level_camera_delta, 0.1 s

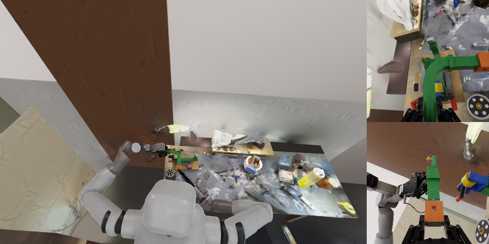R -2 1041 461, -68 -20 70, 11 92 37, 31. L -82 995 583, 78 59 22, -2 37 -93, 20. Camera 1193, 2 76 65, 100 -2 0

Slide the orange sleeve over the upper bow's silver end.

R500498505500500500497 L500500500500500500487
